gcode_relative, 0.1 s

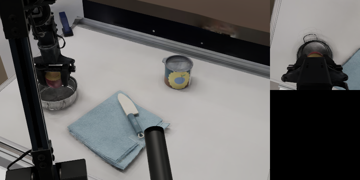R 258 186 48, 3 0 -100, 39 -92 1, 41. Camera -202 -229 537, 68 32 -66, 43 -90 0

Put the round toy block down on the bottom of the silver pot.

G91 G1 X0.9 Y0.0 Z-5.8 A-0.1 B0.1 C0.0 S0.0
